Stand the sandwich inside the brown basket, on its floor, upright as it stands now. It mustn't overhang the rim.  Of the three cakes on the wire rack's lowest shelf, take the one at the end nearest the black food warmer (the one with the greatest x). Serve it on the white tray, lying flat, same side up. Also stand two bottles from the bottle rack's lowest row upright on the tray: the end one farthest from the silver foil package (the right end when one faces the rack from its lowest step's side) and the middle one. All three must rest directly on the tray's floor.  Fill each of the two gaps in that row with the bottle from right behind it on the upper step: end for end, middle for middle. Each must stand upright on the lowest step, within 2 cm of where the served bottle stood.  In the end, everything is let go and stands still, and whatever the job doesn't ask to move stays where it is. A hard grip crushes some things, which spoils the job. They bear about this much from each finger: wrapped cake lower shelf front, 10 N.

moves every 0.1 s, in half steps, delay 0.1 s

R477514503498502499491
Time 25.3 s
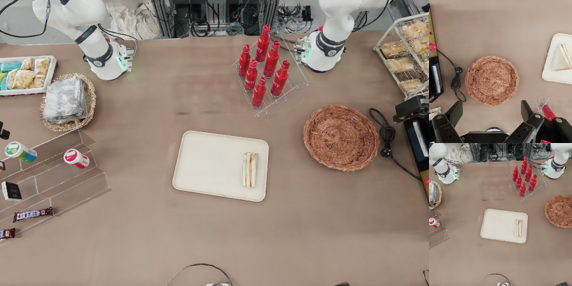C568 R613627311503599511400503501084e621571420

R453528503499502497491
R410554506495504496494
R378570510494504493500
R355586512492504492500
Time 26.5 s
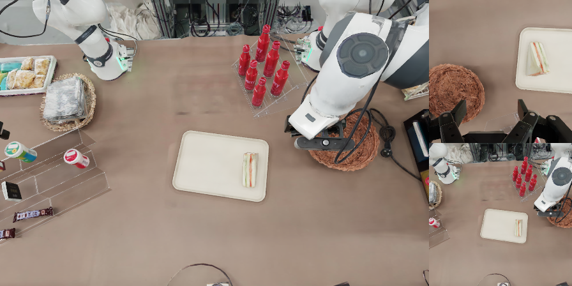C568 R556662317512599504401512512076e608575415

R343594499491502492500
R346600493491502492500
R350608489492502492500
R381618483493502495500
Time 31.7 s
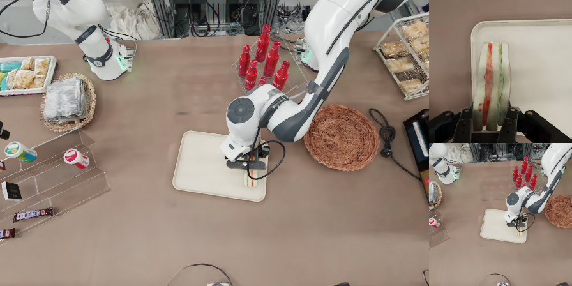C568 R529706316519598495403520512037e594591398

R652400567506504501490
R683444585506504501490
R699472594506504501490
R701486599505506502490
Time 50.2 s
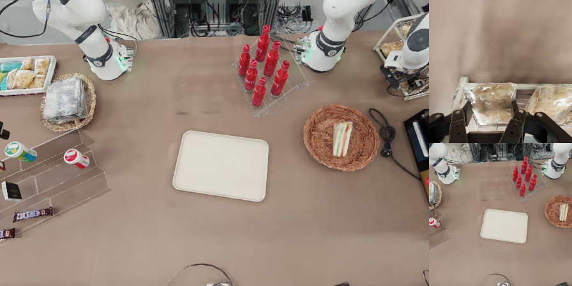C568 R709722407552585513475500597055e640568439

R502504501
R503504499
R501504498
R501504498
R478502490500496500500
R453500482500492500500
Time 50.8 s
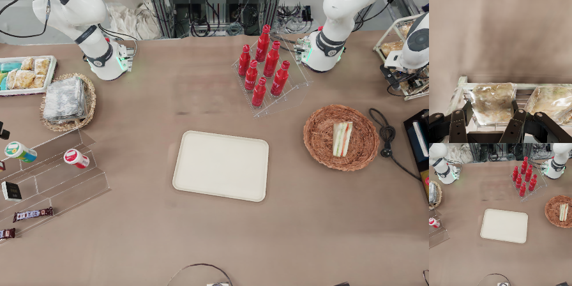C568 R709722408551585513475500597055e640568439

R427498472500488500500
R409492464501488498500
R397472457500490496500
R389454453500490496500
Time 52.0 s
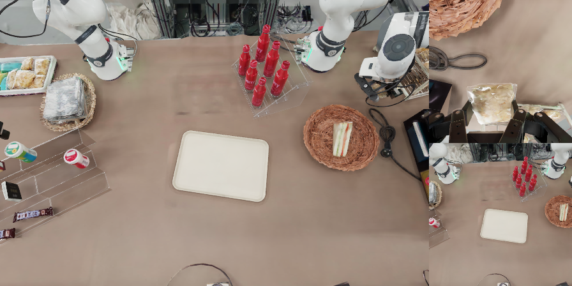C568 R663701384548586518465499594055e623566460

R346438393500506496500
R342446391502504495500
R337462393502504495500
R330476395502504495500
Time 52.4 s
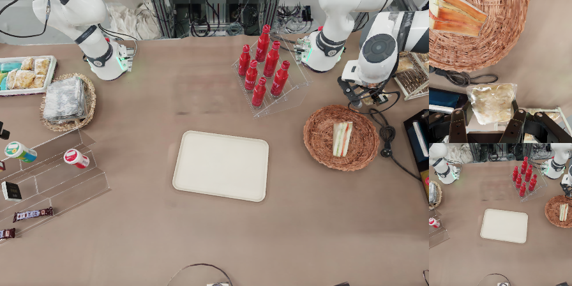C568 R641691370548586515471500596055e622566457

R325494401502506495500
R321506406503508493500
R316520412503512493500
R313532418502514495500
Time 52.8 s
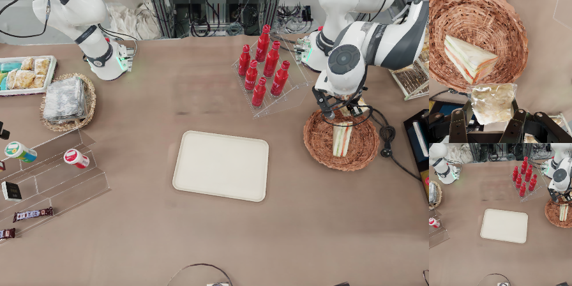C568 R616689356550586511478500598055e617566442

R311542423502516495500
R311546428501516494500
R313548429501518494500
R315548425499520493500
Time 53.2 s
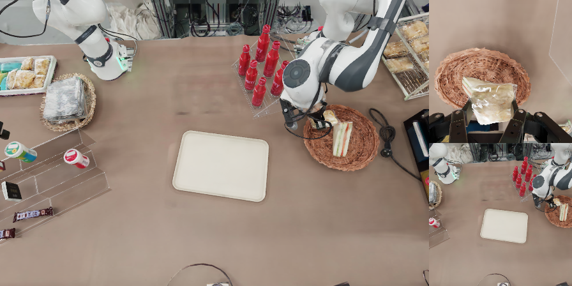C568 R586696346550586506492498600055e608572423

R315548423497520492500
R314548420496520494500
R312548421496518494500
R312548421496518494500
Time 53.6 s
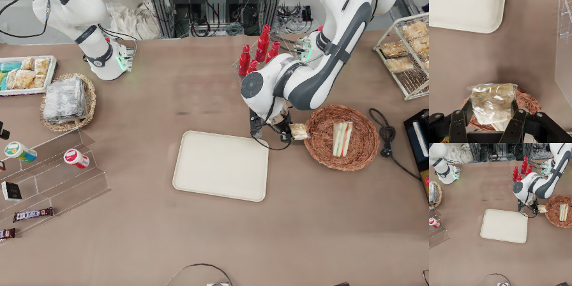C568 R560703337551586499506498600055e598582408

R325558427494516493500
R337566433494512493500
R365578445496506494500
R388584453495502496500
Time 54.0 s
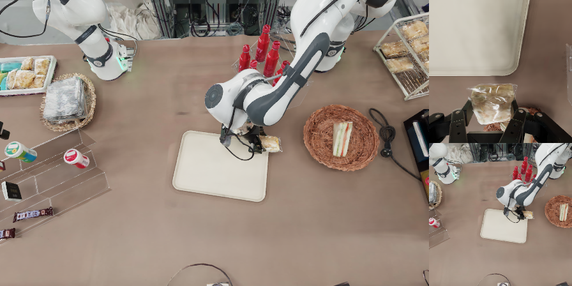C568 R537711329551586493516498599055e586596398

R410586460495498496500
R426582465495496496500
R437572470493496495500
R444564473492496494500
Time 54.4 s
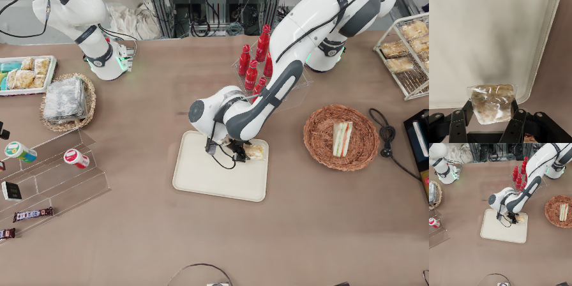C568 R526725326550586494517497598055e577611392

R460548478492496494500
R470538483492496494500
R480518485491496496500
R486504487491496496500
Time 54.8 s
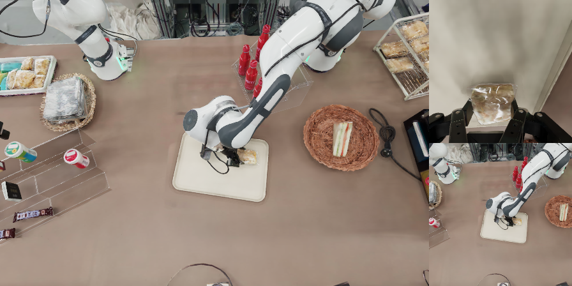C568 R522733324551586495517496598055e573619391

R488496488491496496500
R490494489491496496500
R491494492491496496500
R492496494492496494500
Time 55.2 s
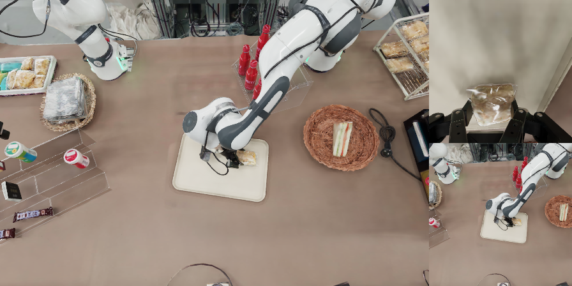C568 R522733324551586494516497599055e573621391

R491496496493498495500
R493498497495498498500
R496500498
hold
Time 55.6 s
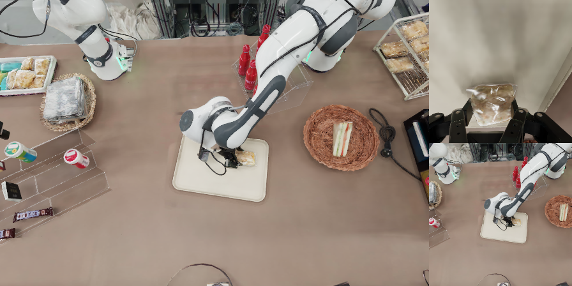C568 R521732323552585492515500599055e571622391

R505500498
R503498499
hold
hold
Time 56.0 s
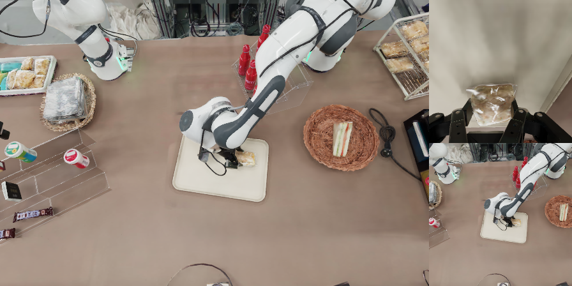C568 R521732323553585492515500599055e571622391

hold
R501500503502500501519
R501500503502500501519
R501500503502500501516
R501498503502500501507
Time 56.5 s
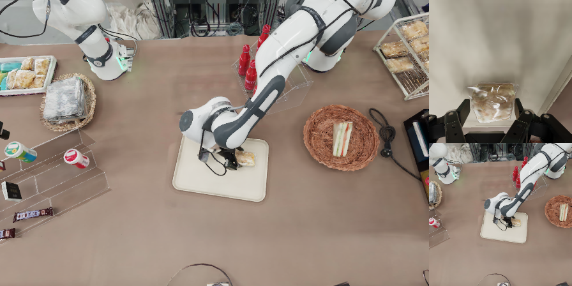C568 R521732323553585492515500599070e571622391

R497464503
R492428503
R488378521502498505488
R486342542502494510488
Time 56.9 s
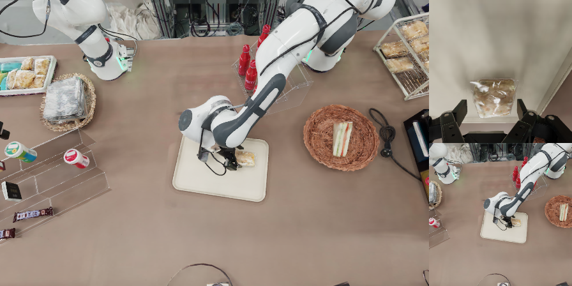C568 R520728322553584492514501599072e572620392

R496342588502486521491
R513356630500478530500
R534382666499472537500
R548402683497468542500
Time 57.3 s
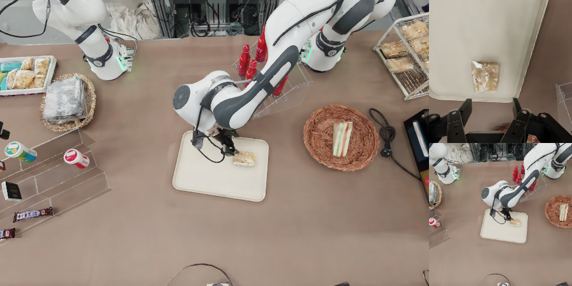C568 R514704334541591497505501600061e580601399

R561412693495464541500
R574420699493462541500
R583428698491460540500
R586428693489460539500
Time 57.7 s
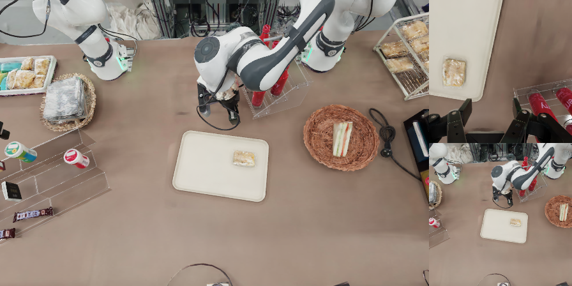C568 R515690361519598504488498599061e596579418

R607444665487464534500
R627458639485468528500
R635482596485478520500
R633500565487486514500
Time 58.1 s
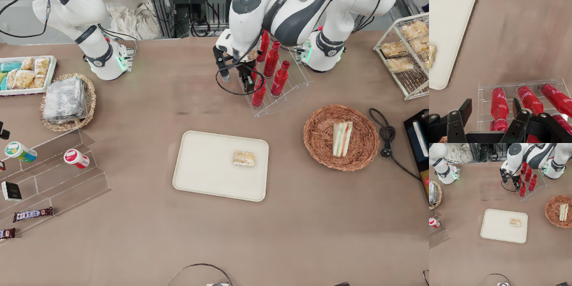C568 R524682383505600506474496597061e608567443

R609508535489492510500
R583510519492496509500
R551508509492498508500
R526506505495500507500
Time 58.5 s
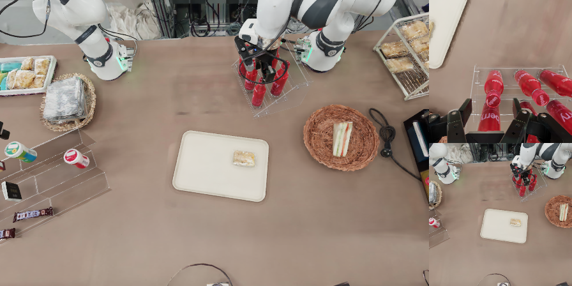C568 R539682389503600502470499595061e616566461

R510502502495500507500
R504502502497500507500
R503502499497500507500
R503502499497500507500
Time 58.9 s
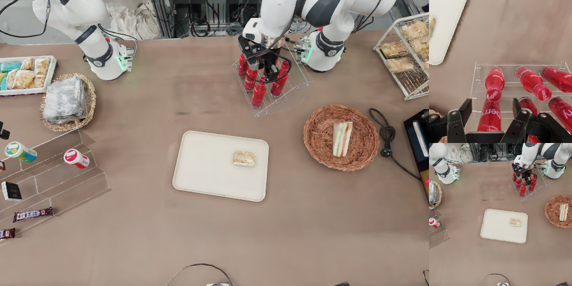C568 R541683390503600501470500595061e618567464

hold
hold
hold
hold
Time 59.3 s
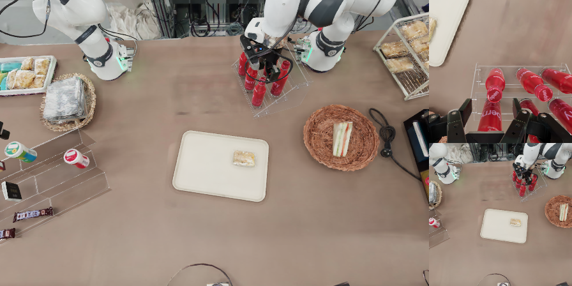C568 R542683390500600500470500595061e619567465

hold
hold
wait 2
R496526500
R495550502
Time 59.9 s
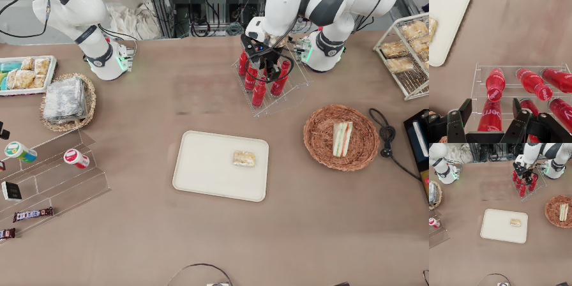C568 R542683390500600499470501595061e619567466

R494566504
R493574506
R491562505
R492550503
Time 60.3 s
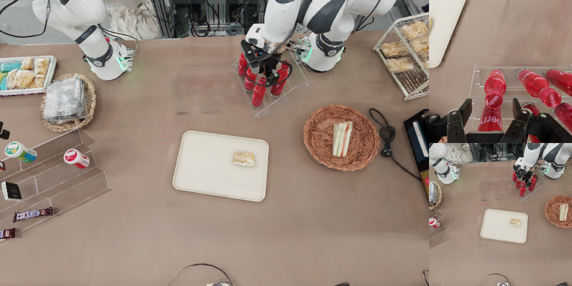C568 R542691390499600499470500595061e617566462

R491530500
R494518499
R494510499499498497460
R495506498499498497460
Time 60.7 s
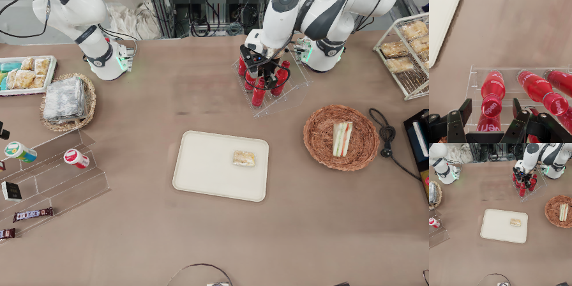C568 R542695390499600500470499595058e616566459

R495504498499498497460
R496504498499498497460
R496504498499498497461
R497504497499498497470
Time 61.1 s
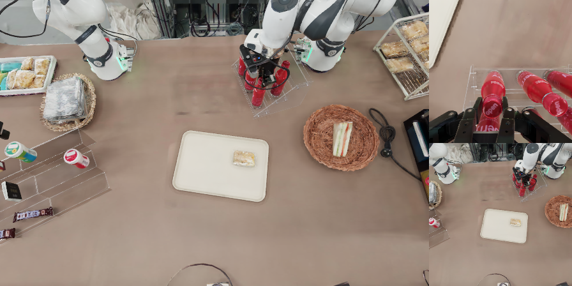C568 R541695391499600500471499596029e616566459

R500504496501498498471
R500504496501498498471
R500504496501498498471
R499504497
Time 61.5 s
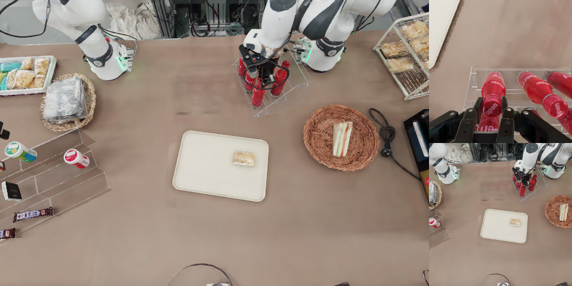C568 R541695390499600499470500595028e615566459

hold
R501504503
R503504503
R503504503
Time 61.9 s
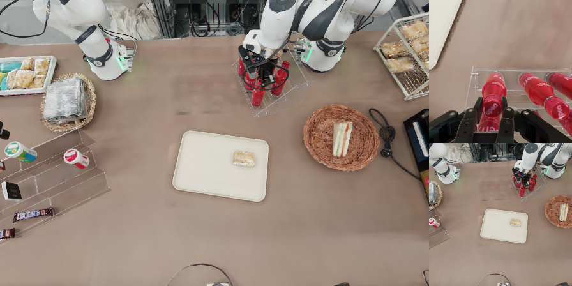C568 R541695390500600499469500595028e615566459

R503504503
R505470504
R505434504
R501390498
R495350487
R467364446
R441396411
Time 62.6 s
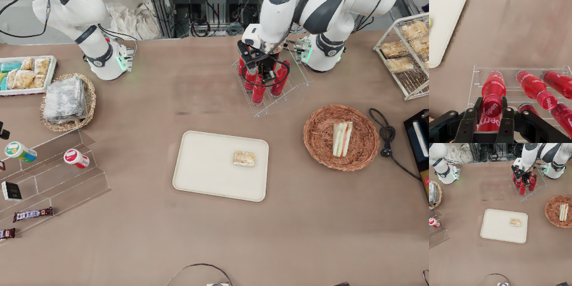C568 R539685388501600501469500595028e616566460

R418442383
R402476370
R389496364509502500490
R380502360509502500490
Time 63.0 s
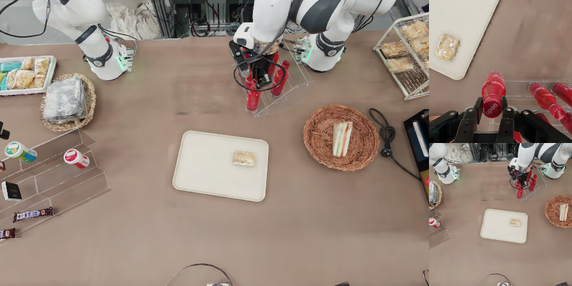C568 R530676372500600496469504595028e612567450

R377500358509500500490
R377494358508500501490
R377490358506500501490
R379486359
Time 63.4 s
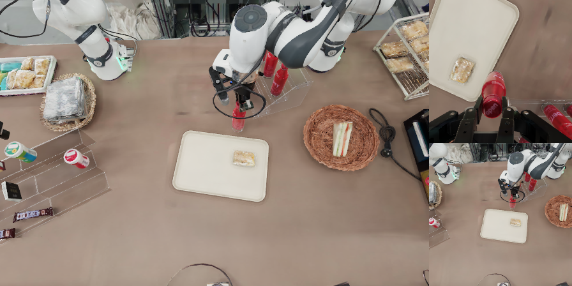C568 R515679351500600498469502595028e603573424

R384490370
R389496379
R413522414
R437546444
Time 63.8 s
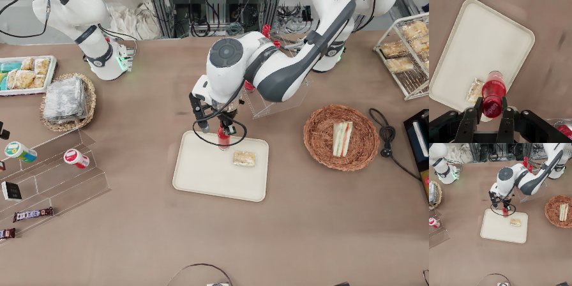C568 R500682330499600500469500595028e593587403

R459552473
R475544491
R482524496
R484506497
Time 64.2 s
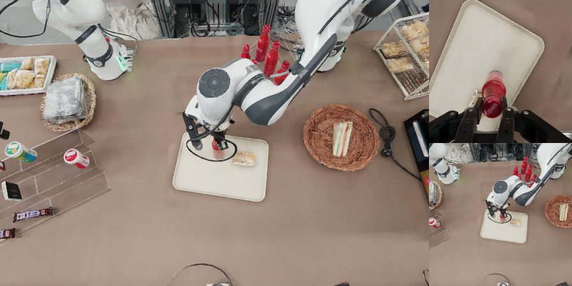C568 R497693327500600503468497595028e588595396

R486496496494504499490
R488502497494504499490
R488502497494504499490
R487502499494504499490
R489502500495504498490
R489502500496504498490
R489502500
R489502500
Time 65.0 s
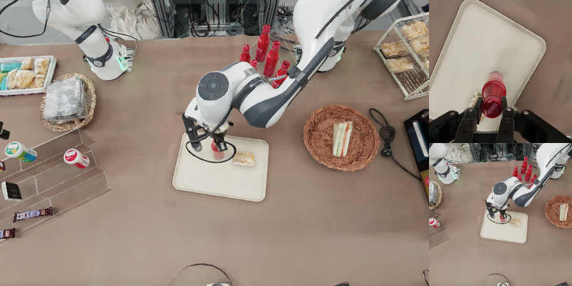C568 R496695327500600502468498595028e588597396

R489502500
R492502499
R492502499
R494502499
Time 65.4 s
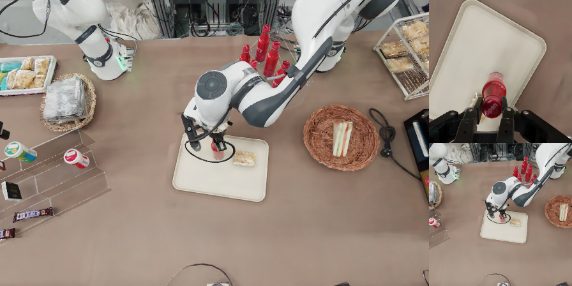C568 R496695327500600502469499595028e587597396

R494502499
R494502499
R494502499
R496502500
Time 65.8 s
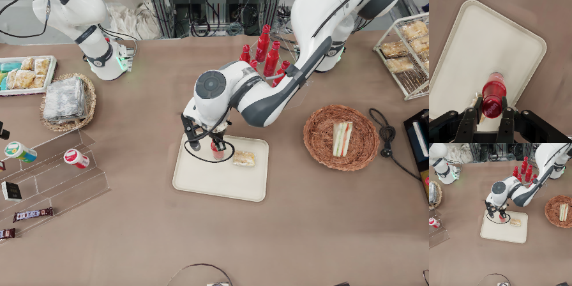C568 R495695327500600501469499595028e587597396

R496502500
R496502500
R496502500
R496502500
R496502500
R496502498
R496502498
R498502499
R498502499499502502534
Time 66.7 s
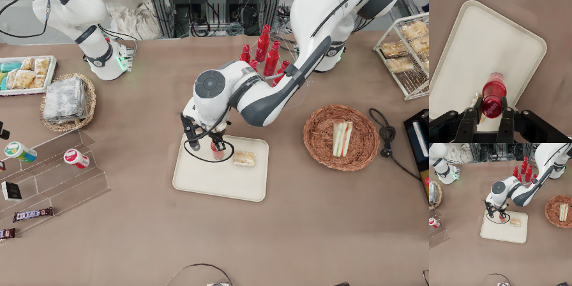C568 R495695327501600501469500595028e586597396

R497502501499502502534
R497502501499502502534
R498496504500502500525
R500454504500502500516
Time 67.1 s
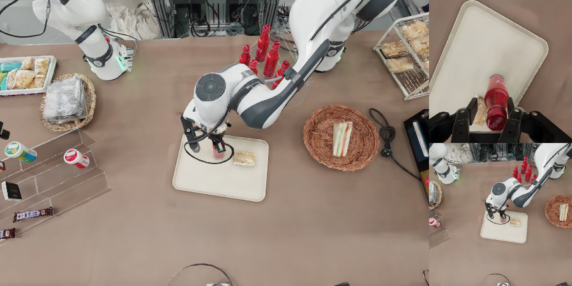C568 R495698326500600501469499595054e586597396

R500414504498502499508
R518388534
R536374568
R559404620
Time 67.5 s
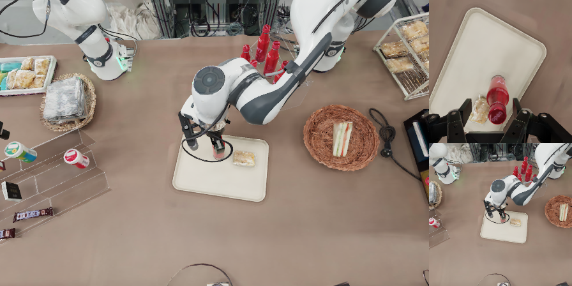C568 R494690326499600499469501595062e587595398

R583442659503502497500
R605478684504502495500
R615498691
R622504689
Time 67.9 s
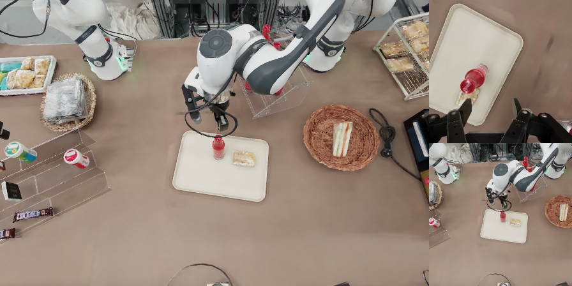C568 R498680344498600501471499596062e593582410

R625504688
R626502685495498496500
R626502680495498498500
R625502673493500497500
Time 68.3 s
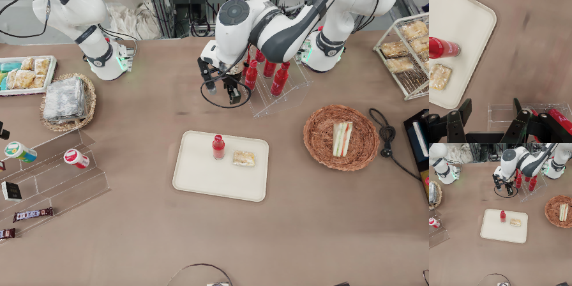C568 R510682374499600504470496595062e603570433

R623504668493500497500
R613504655492500499500
R604504642492500499500
R591504616492500499500
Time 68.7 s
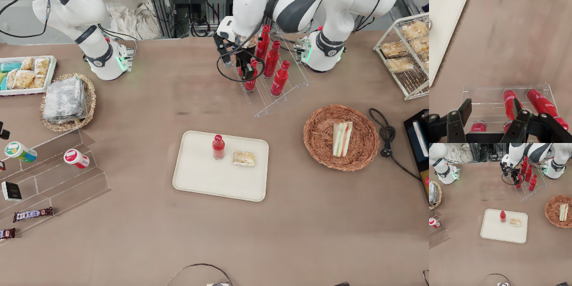C568 R521682395500600504470496595062e611566452

R580504596492500499500
R567506571492500499500
R556506555
R544506535
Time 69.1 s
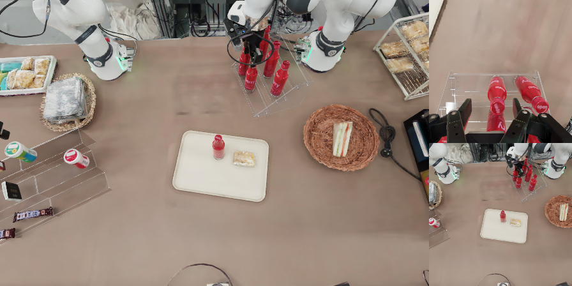C568 R529682409499600502470498595062e620567468

R532506521
R525506513
R521506512
R519508511
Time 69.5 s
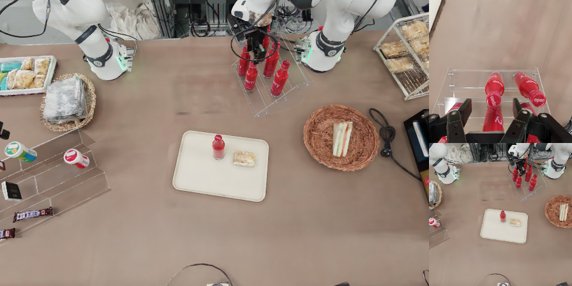C568 R531682411499600500470500595062e623568472

R519508511
R518506508
R514502504
R509498500
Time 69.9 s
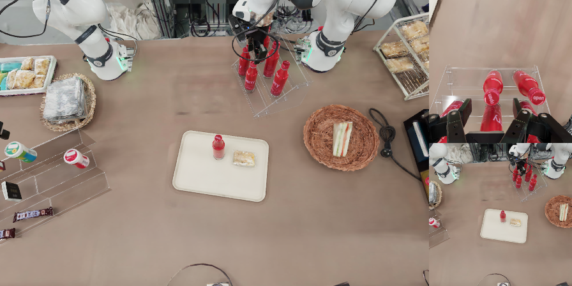C568 R533683413500600500470500595062e624569473

R505498498
R503498497
hold
hold
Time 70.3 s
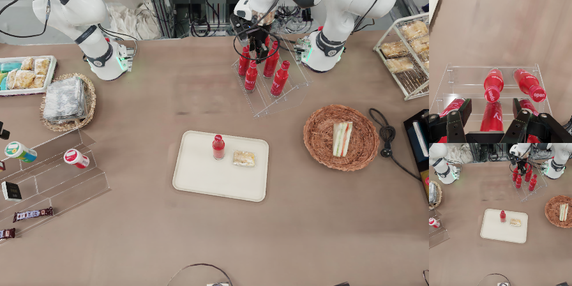C568 R534683413500600499470501595062e624569475

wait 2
R496500500
R496500500
R496500500
R496500500
R496500500
R496524500
R495548498
R495564498
R495574496
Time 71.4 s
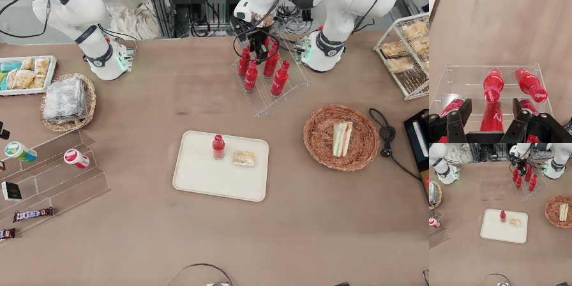C568 R534686413501600500470500596062e623569473

R495564496
R498552495
R498534495
R498520495
